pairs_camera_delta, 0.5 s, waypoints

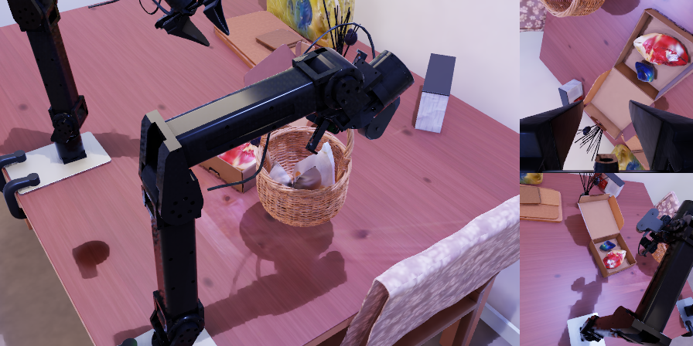R 110 -125 978, -9 -19 98, 48 -87 -12, 15. L -87 -266 1131, 59 62 52, -78 27 57, 51. Camera 854, 0 -77 -64

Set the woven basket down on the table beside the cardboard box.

R: position x=-58 y=-82 z=+65 rotation rx=-3.1 ry=+16.4 rz=+12.8 grip=-15 | L: position x=+12 y=-10 z=-25 rotation rx=-21.4 ry=-7.6 rz=-19.8 grip=-1
